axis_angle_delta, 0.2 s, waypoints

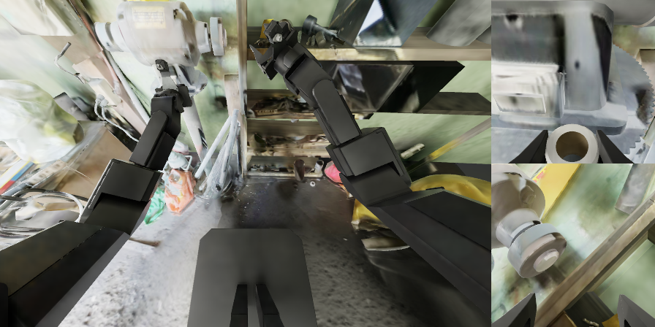R 704 -14 1016, 75 62 21, 36 -66 66, 53. L 733 278 854, 96 10 -27, 11 -99 0, 31. Base. Camera 217 26 1167, 51 0 -86, 0 -100 0

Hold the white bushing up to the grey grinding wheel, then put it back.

right gripper: 5.4
left position: 0.1 0.0 -0.1; rotation: 0.52 -0.69 0.51 0.6; gripper: 0.0
base: 0.0 0.0 0.0
